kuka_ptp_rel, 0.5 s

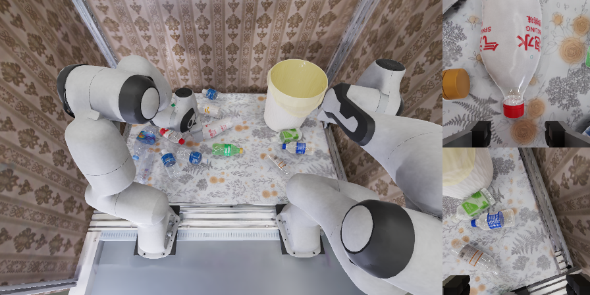R joints -16 -45 -8 -163 -8 117 47, 271 -431 309, -2 -1 -100, -34 -94 2, 78. L joints -16 15 -2 -147 1 162 92, 425 168 79, 0 -1 -100, -91 -41 0, 46. Camera -169 6 952, 49 2 -87, 0 -100 -3

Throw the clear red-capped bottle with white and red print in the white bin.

L: PTP_REL {A1 -0.55, A2 5.50, A3 0.57, A4 1.48, A5 0.61, A6 4.27, A7 -0.82}
L: GRIP(47.0)
